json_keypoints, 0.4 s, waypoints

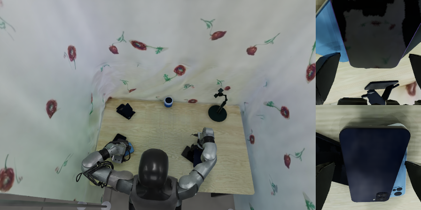R 254 -254 34, -17 -1 -99, -5 -100 2, 82. L 242 237 43, 40 17 -90, 9 97 23, 82. Camera -86 -6 1206, 48 3 -87, 9 -100 1
{"right": {"points": [273.6, -252.6, 152.3, 256.1, -203.3, 32.9, 251.4, -305.0, 35.0]}, "left": {"points": [194.1, 216.5, 151.3, 246.1, 286.8, 54.6, 237.3, 188.0, 31.7]}}

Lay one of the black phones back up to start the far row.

{"right": {"points": [273.4, -254.9, 147.0, 254.5, -205.7, 27.8, 250.5, -307.4, 29.9]}, "left": {"points": [193.6, 217.8, 146.1, 245.4, 288.9, 49.9, 236.9, 190.2, 26.3]}}
